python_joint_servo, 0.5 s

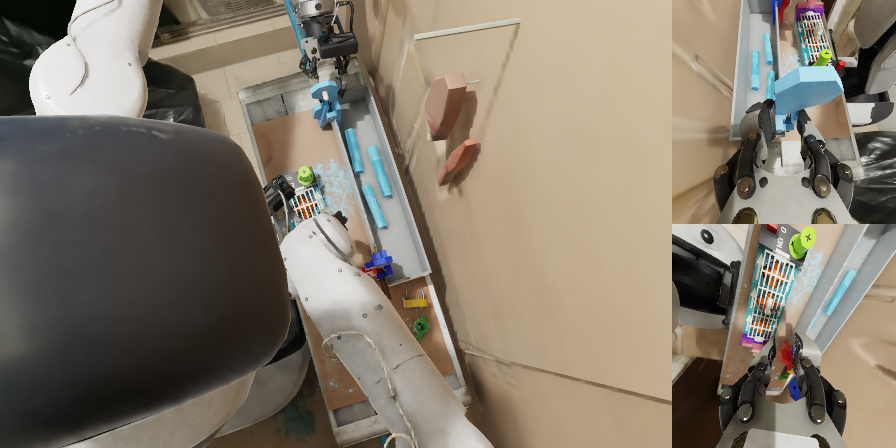R joints 17 -85 -25 -115 -17 1 53, 236 99 167, 11 30 -95, 88 42 24, 23. L joints 16 -23 22 -60 94 -47 76, 314 369 120, -5 -86 -51, -100 2 7, 29. Camera 216 -62 1056, 5 18 -98, 97 -25 0
right.servo_j([0.299, -1.489, -0.436, -2.012, -0.297, 0.012, 0.926])
right.gripper.move(0.023)
left.servo_j([0.284, -0.393, 0.380, -1.041, 1.648, -0.819, 1.332])
left.gripper.move(0.029)

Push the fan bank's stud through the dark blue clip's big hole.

right.servo_j([-0.022, -1.492, -0.463, -1.812, -0.236, 0.177, 0.801])
right.gripper.move(0.024)
left.gripper.move(0.000)
